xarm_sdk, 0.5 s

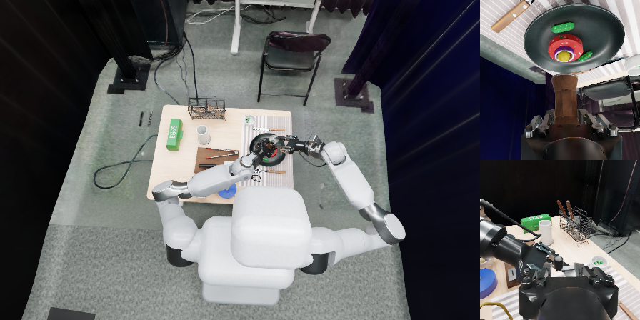R 509 -123 227, 36 80 -48, 91 -41 0, 39. L 537 -126 166, 71 -51 -49, 58 81 -1, 38. Camera -21 28 1351, 35 1 -94, 5 -100 1
right.set_servo_cartesian([509.0, -122.8, 227.2, -179.6, -61.0, 65.3])
right.set_gripper_position(376)
left.set_servo_cartesian([536.8, -126.2, 165.9, -179.1, 60.8, 145.3])
left.set_gripper_position(370)

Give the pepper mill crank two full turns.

right.set_servo_cartesian([492.2, -150.0, 264.2, -179.3, -61.6, 65.8])
right.set_gripper_position(386)
left.set_servo_cartesian([538.7, -124.2, 163.2, -178.9, 60.8, 145.7])
left.set_gripper_position(0)
